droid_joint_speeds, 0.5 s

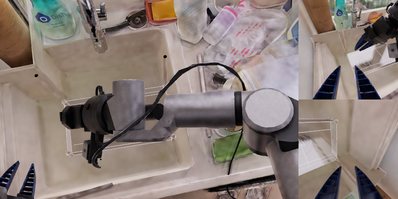R joints -84 -21 82 -77 114 -38 -5, 421 193 29, 22 57 -79, -6 82 57, 30. L joints 58 61 16 -143 -154 -5 -113, 295 293 119, 85 -31 -42, -34 -94 1, 30. Camera 188 22 910, 26 -5 -96, -19 -98 0

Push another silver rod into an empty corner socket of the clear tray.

[0.15, -0.14, -0.14, -0.31, -0.01, -0.13, 0.63, 0.76, 0.00, 0.00, 0.00, 0.00, 0.00, 0.00, 0.00, 0.70]
